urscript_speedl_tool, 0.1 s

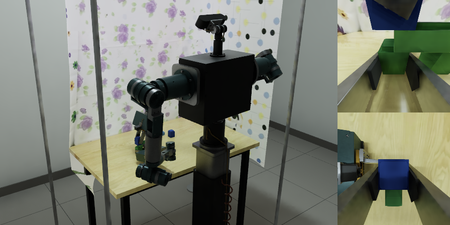R -170 831 1816, -31 92 -25, -65 -1 76, 31. L -165 893 1808, -63 22 74, 76 0 65, 31. Camera 911, 0 34 94, 100 0 0

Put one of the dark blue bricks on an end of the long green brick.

speedl(in_tool([0.000, 0.000, 0.000, 0.00, 0.00, 0.00]), a=5) # right
rq_move(88) # right
speedl(in_tool([0.000, 0.000, 0.000, 0.00, 0.00, 0.00]), a=5) # left
rq_move(255) # left
